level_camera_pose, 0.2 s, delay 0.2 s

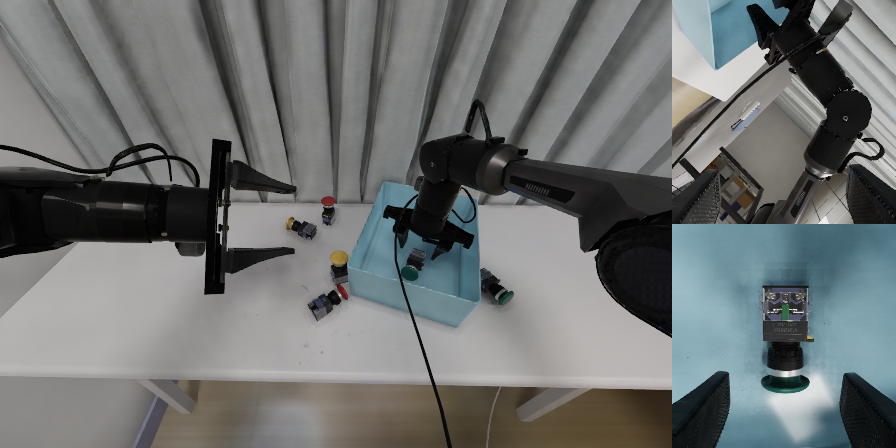R 170 396 378, 4 99 15, 87 4 -50, 57. L -62 203 238, 92 29 26, 2 -69 72, 65. Camera 486, 0 66 75, 100 0 0
R542599344504599515587504450057 L485551309592529526502431572065

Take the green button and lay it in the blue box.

R543584342502597526587512451059 L485551309592529526502431572066
